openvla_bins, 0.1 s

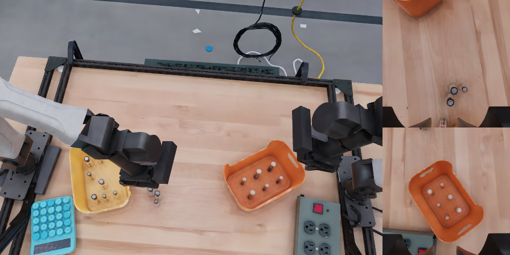R 279 80 828, -47 35 81, 11 -89 44, 33. L -126 130 906, 41 48 77, -21 88 -44, 38. Camera 967, 2 -44 -90

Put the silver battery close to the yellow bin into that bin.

128 128 128 128 128 128 111 129 130 129 128 129 129 132
